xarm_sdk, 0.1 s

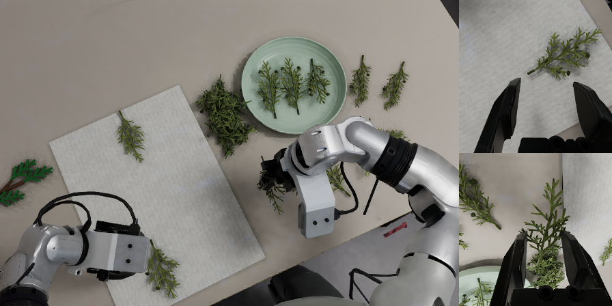R 257 -90 75, 6 32 -95, 8 94 32, 32. L 232 159 66, -16 -51 -84, -85 51 -15, 51. Camera 89 54 926, 27 -11 -96, -36 -93 0
right.set_servo_cartesian([256.9, -89.5, 75.4, 161.1, 1.4, 174.4])
right.set_gripper_position(329)
left.set_servo_cartesian([232.4, 158.9, 66.1, -170.0, -31.2, -126.4])
left.set_gripper_position(529)

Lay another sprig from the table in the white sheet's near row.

right.set_servo_cartesian([251.6, -49.8, 69.7, 162.1, 0.6, 176.4])
right.set_gripper_position(0)
left.set_servo_cartesian([237.8, 163.6, 66.7, -169.2, -33.2, -118.4])
left.set_gripper_position(539)
